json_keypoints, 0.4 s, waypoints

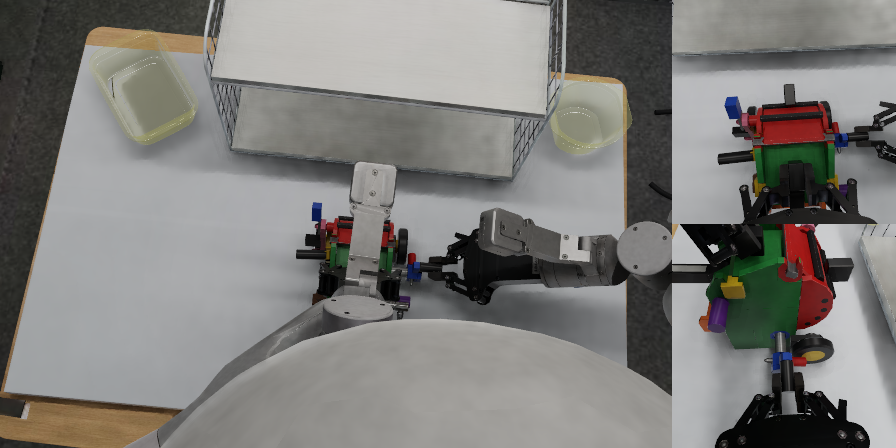R 377 -67 49, 1 84 -55, 100 3 6, 12. L 340 32 131, 52 1 -85, 2 -100 0, 14. Camera 96 34 1021, 32 4 -95, 11 -99 0
{"right": {"points": [375.7, -167.8, 115.0, 360.9, -67.8, 48.4, 392.6, -66.9, 50.2]}, "left": {"points": [277.8, 31.2, 233.2, 340.6, 15.6, 130.7, 339.9, 49.4, 130.7]}}

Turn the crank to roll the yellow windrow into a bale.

{"right": {"points": [378.9, -167.0, 113.5, 370.5, -67.1, 46.7, 390.5, -66.7, 47.8]}, "left": {"points": [277.9, 31.3, 233.2, 340.6, 22.7, 130.7, 340.2, 42.7, 130.7]}}
